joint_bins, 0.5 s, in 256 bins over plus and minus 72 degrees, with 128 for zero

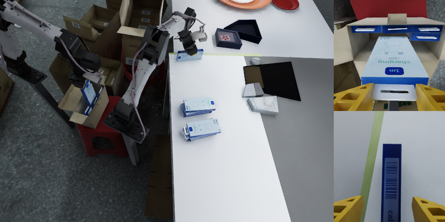R joints -2 144 129 -54 23 45, 567 -392 71, 33 -39 -86, -77 -63 -1, 49. L joints -77 111 82 -64 1 0, 79 -25 68, -2 6 -100, -97 -23 0, 40. Camera -275 -604 865, 46 17 -87, 47 -88 7

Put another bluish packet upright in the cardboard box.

128 128 128 128 128 128 136 128 128 128 128 128 128 94
